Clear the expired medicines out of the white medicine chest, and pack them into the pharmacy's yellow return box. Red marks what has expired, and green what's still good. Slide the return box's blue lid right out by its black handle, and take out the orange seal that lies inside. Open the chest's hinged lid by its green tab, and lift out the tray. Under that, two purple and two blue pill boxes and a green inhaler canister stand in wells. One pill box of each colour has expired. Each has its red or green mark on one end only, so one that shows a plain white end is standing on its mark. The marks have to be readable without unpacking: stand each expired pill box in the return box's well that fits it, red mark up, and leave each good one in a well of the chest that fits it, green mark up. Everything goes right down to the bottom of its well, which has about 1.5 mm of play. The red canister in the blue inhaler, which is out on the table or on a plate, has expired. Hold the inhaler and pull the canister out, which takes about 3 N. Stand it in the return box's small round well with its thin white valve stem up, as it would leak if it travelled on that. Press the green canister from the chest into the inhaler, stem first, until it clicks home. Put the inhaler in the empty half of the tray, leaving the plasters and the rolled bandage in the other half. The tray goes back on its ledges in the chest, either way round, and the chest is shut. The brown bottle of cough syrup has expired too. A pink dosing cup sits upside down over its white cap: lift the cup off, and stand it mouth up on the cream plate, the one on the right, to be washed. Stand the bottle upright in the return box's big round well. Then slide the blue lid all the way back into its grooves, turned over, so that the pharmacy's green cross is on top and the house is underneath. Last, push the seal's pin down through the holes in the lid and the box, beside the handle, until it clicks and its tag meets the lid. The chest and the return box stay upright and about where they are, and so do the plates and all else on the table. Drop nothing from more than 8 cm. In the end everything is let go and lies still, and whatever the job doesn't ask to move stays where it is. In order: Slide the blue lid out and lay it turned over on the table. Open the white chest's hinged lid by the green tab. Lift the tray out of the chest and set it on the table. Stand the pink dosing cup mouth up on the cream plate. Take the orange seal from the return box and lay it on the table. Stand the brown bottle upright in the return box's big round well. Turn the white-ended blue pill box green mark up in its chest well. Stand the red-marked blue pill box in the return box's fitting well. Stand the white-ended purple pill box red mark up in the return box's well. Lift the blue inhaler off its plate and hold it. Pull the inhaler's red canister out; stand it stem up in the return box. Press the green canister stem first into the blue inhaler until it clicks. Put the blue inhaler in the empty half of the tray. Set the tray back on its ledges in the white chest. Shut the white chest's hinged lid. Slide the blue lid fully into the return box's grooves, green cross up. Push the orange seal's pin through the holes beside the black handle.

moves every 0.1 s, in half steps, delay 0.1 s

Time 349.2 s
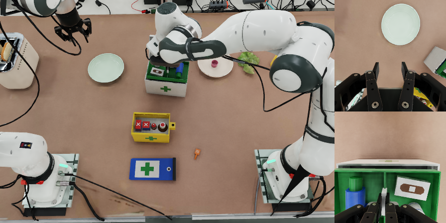C564 R500729423502600502401501513009e589621352 L409687425500600500594500535049e376598311

R488470489496494504491
R488470489496494504491
R488470489496494504491
R491472488496494502491
R495478484494496502491
R499484482
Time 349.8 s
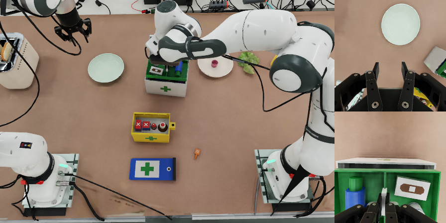C564 R499727423501600502401500511009e589621352 L409687425500600500594500535049e376598311

R501490486
R504494490
R506496494
R506498498
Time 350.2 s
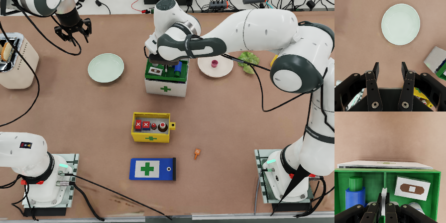C564 R498726421500600500401500510009e589621352 L409687425500600500594500535049e376598311

R506500498
R504500498
R504502498
R504502498
R504502498
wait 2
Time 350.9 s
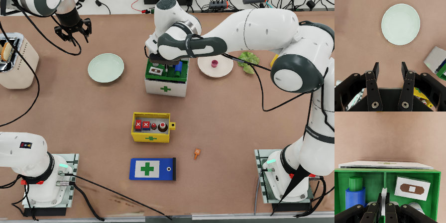C564 R499726421500600499401501510009e590621352 L409687425500600500594500535049e376598311

hold
hold
hold
hold
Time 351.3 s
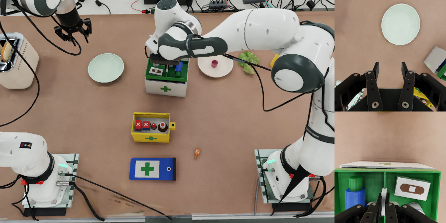C564 R499726421501600499401501510009e590620352 L409687425500600500594500535049e376598311

hold
R498506502502502500491
R498512504
R498518504502506500491
R498516506
R496512508
R496510508
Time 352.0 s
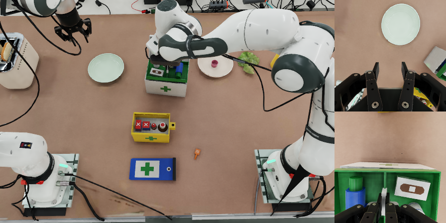C564 R500727420501600499401501510009e590620352 L409687425500600500594500535049e376598311

R494508508
R494506508
R494506508
R494506508
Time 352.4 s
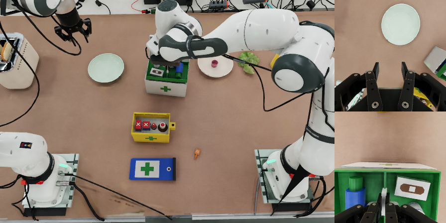C564 R500727421500600499401500512009e590620352 L409687425500600500594500535049e376598311

R496506506
R496506506
R498506504
R498504504
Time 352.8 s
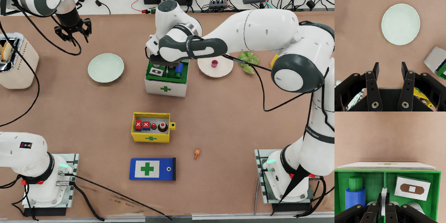C564 R500728421500600499401500513009e590621352 L409687425500600500594500535049e376598311

R498502504
R498498502
R496498502
R496498502
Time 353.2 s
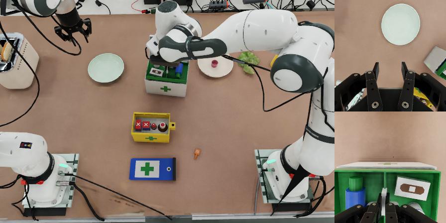C564 R499728421500600499401500513009e589621352 L409687425500600500594500535049e376598311

R498498504
R498498504
R500498504
hold
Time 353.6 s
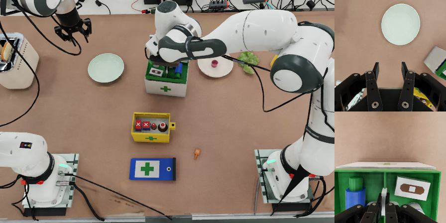C564 R499728421500600500401500513009e589621352 L409687425500600500594500535049e376598311

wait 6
R502504502
R502510504
R502510504
R502508502
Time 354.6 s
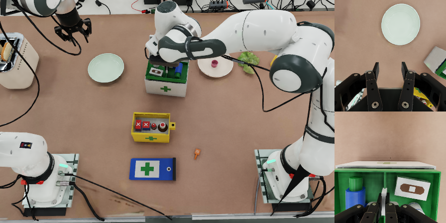C564 R499729422501600500401501513009e589621352 L409687425500600500594500535049e376598311

R502504502
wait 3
R500504502
R500510502
R498516500
R498514500
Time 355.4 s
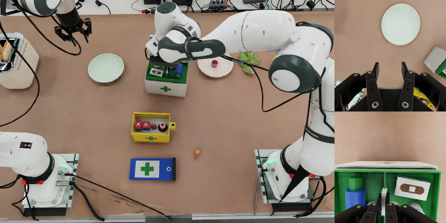C564 R499730422501600500401501513009e589622353 L409687425500600500594500535049e376598311

R500512500
R500508500
R500504500
hold
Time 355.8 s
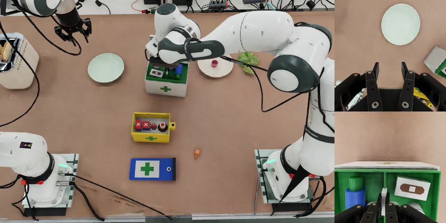C564 R499731422501600500401501513009e588622353 L409687425500600500594500535049e376598311

hold
hold
hold
hold
hold
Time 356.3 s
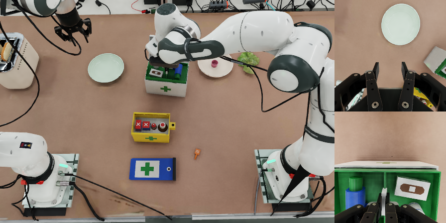C564 R499731422501600500401501513009e588623353 L409687425500600500594500535049e376598311

R502508498
R502512500
R502512500
R502514500
R502514500
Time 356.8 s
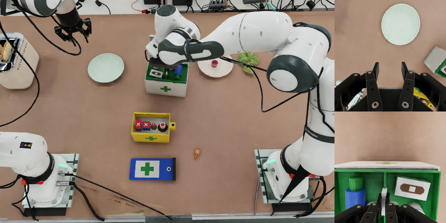C564 R499733422501600500401501513009e588623353 L409687425500600500594500535049e376598311

R502508500
R502504500
hold
hold
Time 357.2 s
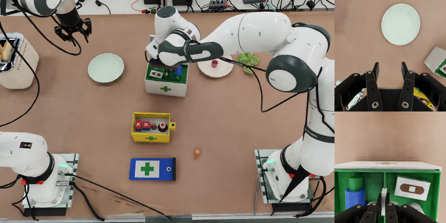C564 R499734422501600500401501513009e588623353 L409687425500600500594500535049e376598311

R502502500500500500515
R502502500500500500515
R502502500500500500515
R502502498500500500505
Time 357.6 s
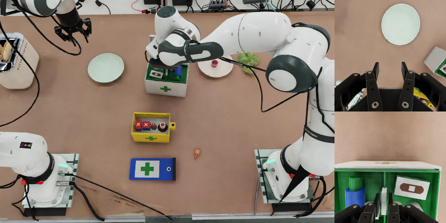C564 R499734422500600500401500513024e588623353 L409687425500600500594500535049e376598311

R502502498
R502502496
R502502496
hold
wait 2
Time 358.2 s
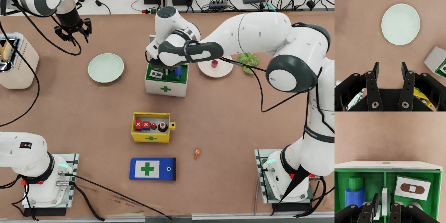C564 R499734422500600500401500513024e588623353 L409687425500600500594500535049e376598311

hold
R500472498
R500448498
R502410500
R504380500
R506362510
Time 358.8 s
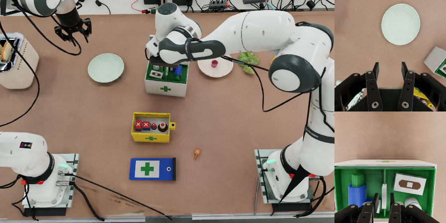C564 R499726423499600502401499513024e590621352 L409687425500600500594500535049e376598311

R505356522500498498500
R504378538502498498500
R506402552502496496500
R507438570504496496534
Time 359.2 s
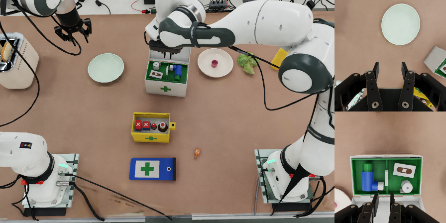C564 R500706427499600504401499514024e593617350 L409687425500600500594500535049e376598311

R508464586506496496534
R502484580504494496533
R500498584504494494520
R496502586506494494507
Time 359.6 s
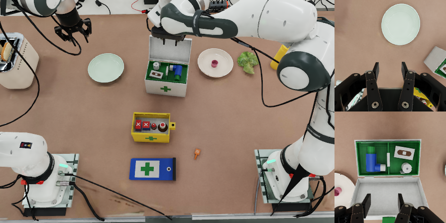C564 R503700438500600509401499515058e592619352 L409687425500600500594500535049e376598311

R496500584506494494500
R495500570504494496500
R495500560502494496500
R496502552502494496500
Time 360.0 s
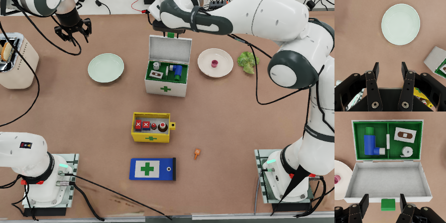C564 R504700450501599514401499514058e590624357 L409687425500600500594500535049e376598311

R496502544502494496500
R494502538500494496500
R493502528500494496500
R493508520498494496500
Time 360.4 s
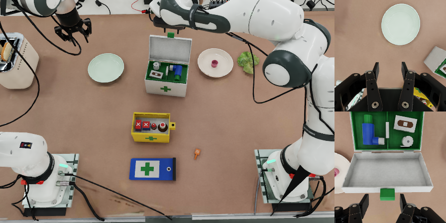C564 R504700455501599516401499514058e589626359 L409687425500600500594500535049e376598311

R493514514498494496500
R496518510498494496500
R496520510498494498500
R494518510498494498500
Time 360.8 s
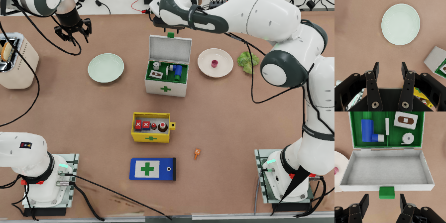C564 R504702456502599516401500514058e588628360 L409687425500600500594500535049e376598311

R494512510498494498500
R492508510498494500500
R492504510500494500500
R490504510500494500500
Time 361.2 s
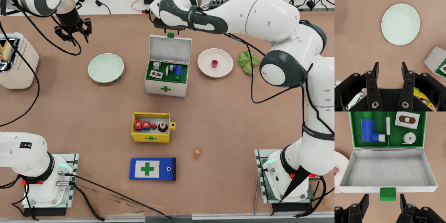C564 R505703456502599516401500515058e588628360 L409687425500600500594500535049e376598311

R490504508500494500500
R490504508
R492502506
R494502504
